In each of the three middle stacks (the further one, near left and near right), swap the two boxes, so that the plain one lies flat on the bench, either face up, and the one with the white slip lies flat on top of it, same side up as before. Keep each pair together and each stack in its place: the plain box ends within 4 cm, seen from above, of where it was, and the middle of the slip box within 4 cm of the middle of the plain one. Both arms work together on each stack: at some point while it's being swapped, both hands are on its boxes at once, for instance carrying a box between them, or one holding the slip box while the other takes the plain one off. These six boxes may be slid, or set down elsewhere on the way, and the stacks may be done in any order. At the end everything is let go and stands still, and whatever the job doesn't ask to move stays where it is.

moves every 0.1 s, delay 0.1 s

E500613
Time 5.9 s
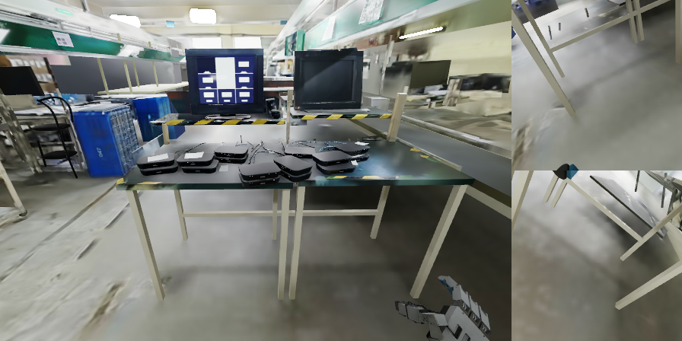C524 R622667361484570570401491487141e618638258 L392696334474542587596504527144e375644248 E500527

E500613
E500568
E500517
hold
hold
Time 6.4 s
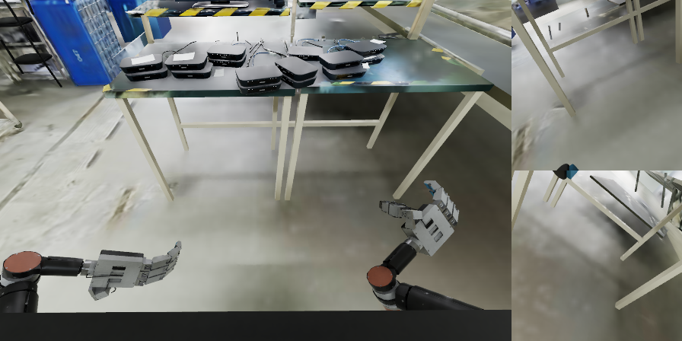C547 R622661359484570570401491486141e618632256 L391691330473542586596504528144e375638245 E500547

R500493500e500493500 L500493500e500493500
R500486500e500486500 L500486500e500486500
R500482500e500482500 L500482500e500482500
R500482500e500482500 L500482500e500482500
R500482500e500482500 L500482500e500482500
R500482500e500482500 L500482500e500482500
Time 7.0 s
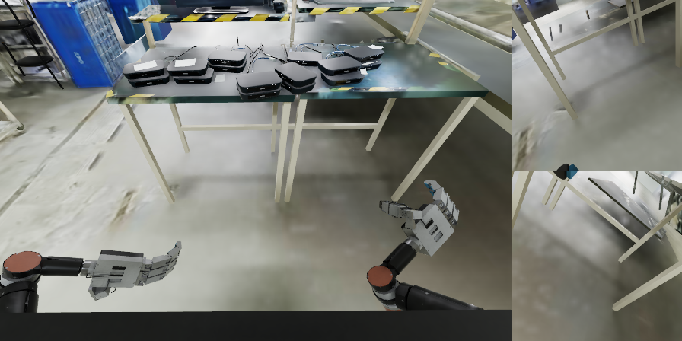C547 R622661359484570570401491486141e618632256 L391691330473542586596504528144e375639245 E500547

R500482500e500483500 L500482500e500483500
R500483500e500483500 L500482500e500483500
R500483500e500482500 L500483500e500482500
R500482500e500482500 L500483500e500482500
R500482500e500482500 L500482500e500482500
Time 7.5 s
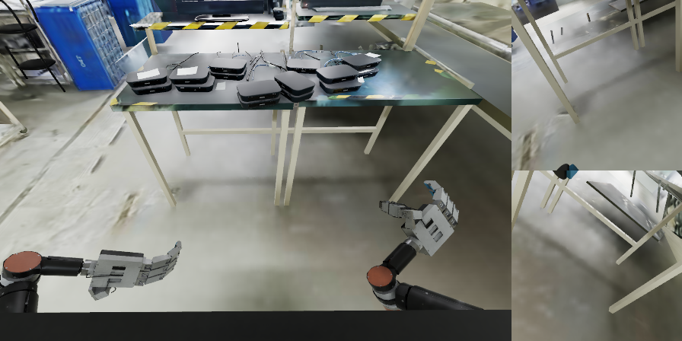C547 R621661359484570570401491486141e618632256 L391691330473542586596504528144e375639245 E500547

R500482500e500482500 L500482500e500482500
R500482500e500483500 L500482500e500482500
R500482500e500483500 L500482500e500483500
R500483500e500483500 L500482500e500483500
R500483500e500482500 L500483500e500482500
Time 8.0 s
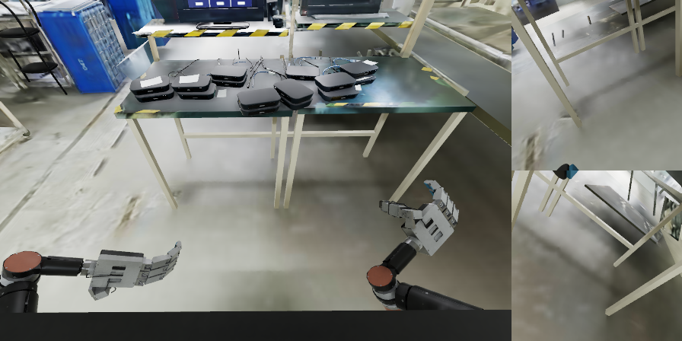C547 R621661359484570570401491486141e618632256 L391690330473542586596504528144e375639245 E500547

R500482500e500482500 L500483500e500482500
R500482500e500482500 L500482500e500482500
R500482500e500482500 L500482500e500482500
R500482500e500482500 L500482500e500482500
R500482500e500483500 L500482500e500483500
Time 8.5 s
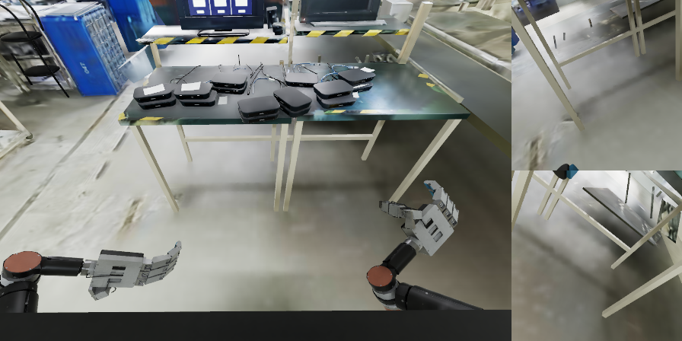C547 R621661359484570570401491486141e618632256 L391691330473542586596504528144e375639245 E500547

R500482500e500483500 L500483500e500483500
R501483500e500482500 L500483500e500482500
R501483500e500482500 L500482500e500482500
R500482500e500482500 L500482500e500482500
R500482500e500483500 L500482500e500483500
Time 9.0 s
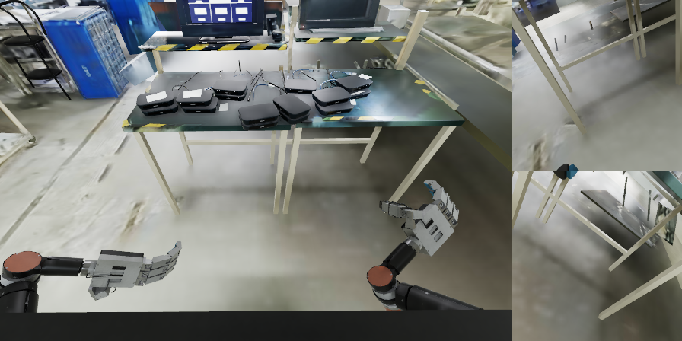C547 R622661359484570570401491486141e618632256 L391691330473542586596504528144e375639245 E500547

R500482500e500483500 L500482500e500483500
R500483500e500482500 L500483500e500482500
R500483500e500482500 L500483500e500482500
R500482500e500482500 L500482500e500482500
R500482500e500482500 L500482500e500482500
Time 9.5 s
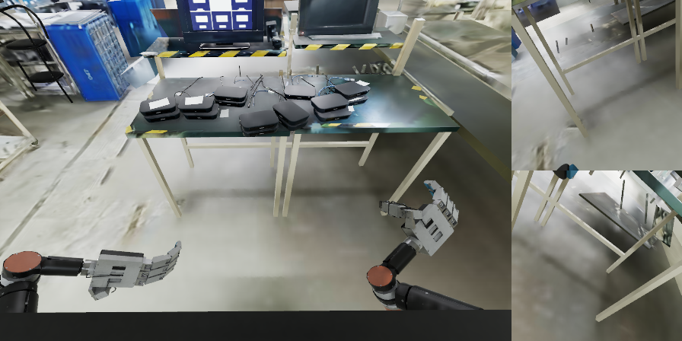C547 R622661359484570570401491486141e618632256 L391691330473542586596504528144e375639245 E500547

R500482500e500482500 L500482500e500482500
R500482500e500483500 L500482500e500483500
R500482500e500483500 L500483500e500483500
R500482499e500482500 L500483500e500482500
R500482499e500482500 L500482500e500482500
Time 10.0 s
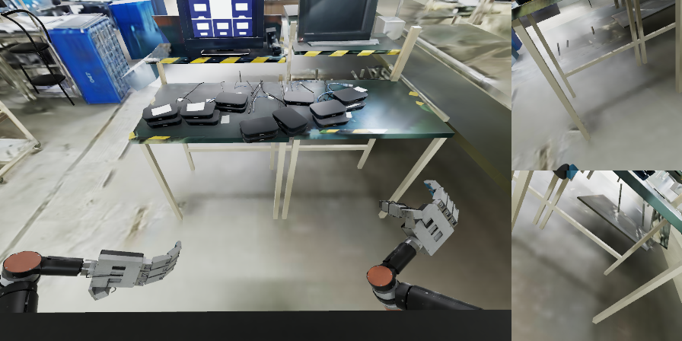C547 R621661359484570570401491486141e618632256 L391691330473542586596504528144e375639245 E500547

R500483500e500483500 L500482500e500483500
R501483500e500483500 L500482500e500483500
R501485500e500485500 L500485500e500485500
R500492500e500492500 L500492500e500492500
Re500498500 Le500498500
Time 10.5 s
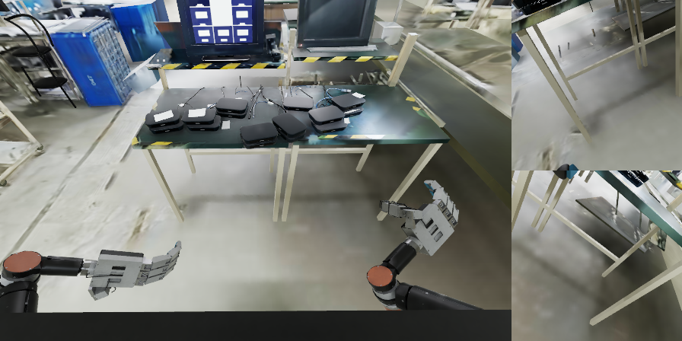C547 R621661359484570570401491486141e618632256 L391690330473542586596505528144e375639245 E500547

Re500500500 Le500500500
Re500500500 Le500500500
Re500500500 Le500500500
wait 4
R499499500500499500484 L504499502501502501480
R498497500500499499484 L508497504502504502480
R495494499499498498500 L518493509505509505500
R492492498498496498500 L527491513508514507500
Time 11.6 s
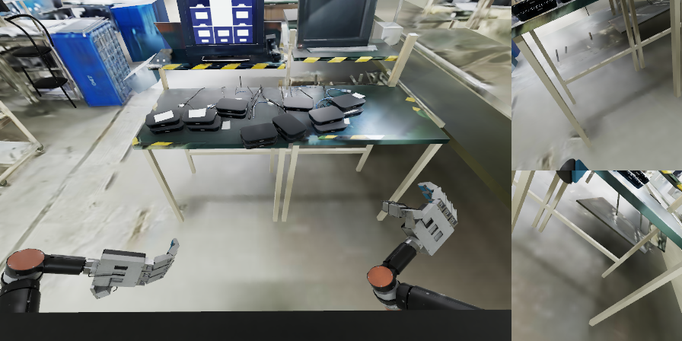C547 R621660359483570569402492485122e619632255 L394690332477539589597507523120e375638246 E500547

R490490498498495498500 L537488515512519509500
R488488498498494497500 L544485517515523511500
R485486497498492496500 L547484516516524512500
R483485496497491496500 L548484515516525512500
R480485496496490495500 L549484513517526512500
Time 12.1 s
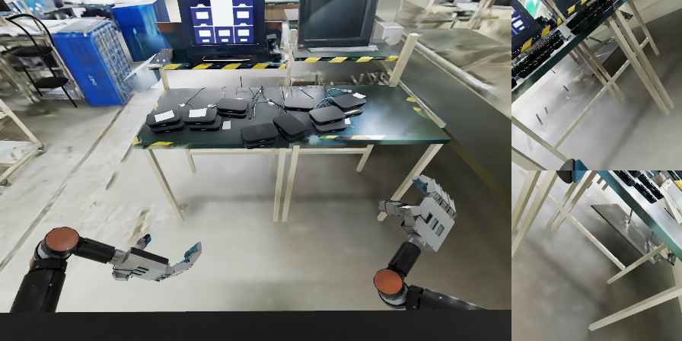C547 R614654358480575563404497473123e626631253 L416683340511512599596525486121e377637253 E500547

R478484496496489495500 L548484511518527512500
R475484495496488494500 L547484507519528512500
R473484494496487493500 L546483505520528512500
R472484494495486493500 L546484502520529513500
R472484495495486493500 L545484501521529514500
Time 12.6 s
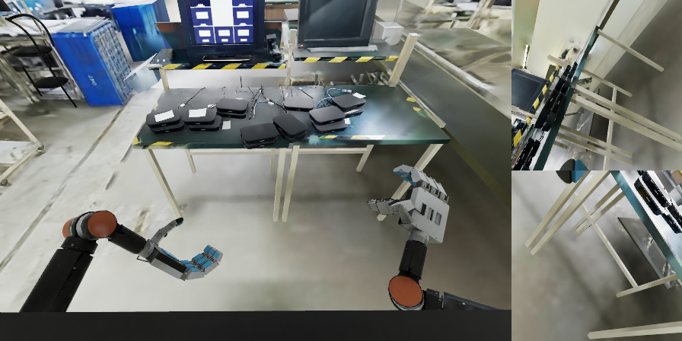C547 R600646355476583551413505452123e636629252 L443675344561487578569557456122e379633263 E500547

R473485495496486494500 L542483498521529514500
R472487495496486493500 L541483495521530514500
R472489495495486493500 L538483494522530515500
R472490495495486493500 L534483493522530515500
R472493494495487493500 L531483493523530516500
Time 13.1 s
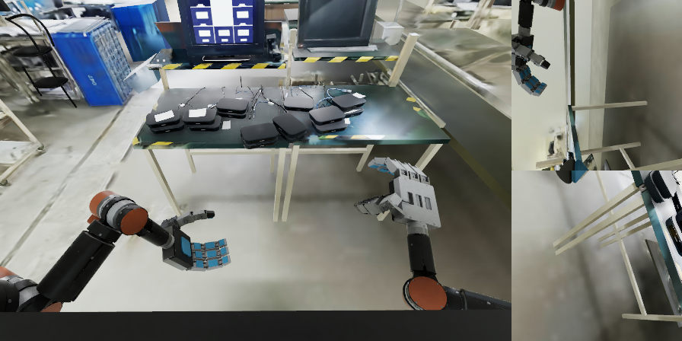C547 R584639352476590536430510429123e643625254 L465666341596488524521589460122e382626275 E500547

R472496495495487494500 L528483493524530517500
R472498495496486494500 L524482492524530518500
R472498495495486493500 L521482493524529519500
R473498495495487493500 L517483495524528520500
R471498495496486493500 L515482497526528521500
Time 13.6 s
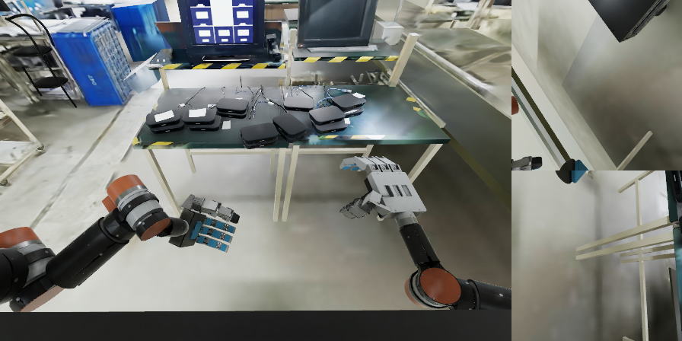C547 R568638349482596521453510412123e646621259 L478658337592525468476597506123e387617286 E500547

R471499495495486493500 L512482499526527521500
R473498495495487493500 L510483501526526522500
R473498496496487494500 L508482504528525523500e510471521
R475498496496488495500e492497513 L506482505528524523500e510471519
R479498496496490495500e492498511 L505483507528522523500
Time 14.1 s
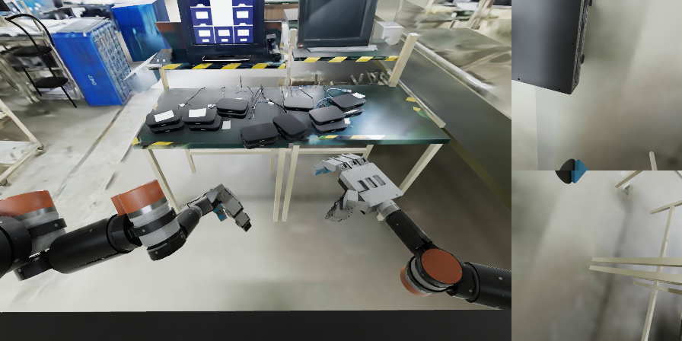C547 R554638347491599508478506403124e645617268 L483649337548577458459562567123e392604297 E500547

R480498497496491496500 L506483508529520523500
R483499497497492496500 L505486507526516520500
R486499498498493497500 L504488505522513516500
R488499498499494498500 L503492503516509512500
R491499499499496498500 L503495502510506507500e502506496
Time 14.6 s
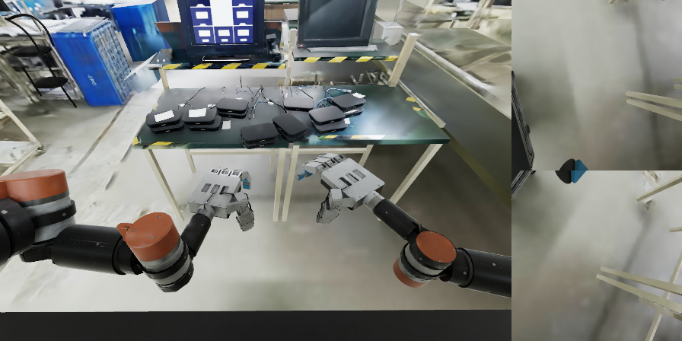C547 R544638345498600501494501400123e642615274 L485641341505600493472508596123e398595301 E500547

R494499499499498498500 L502497501505503504500e498510495
R496499499e496503499
Re497504497
hold
hold
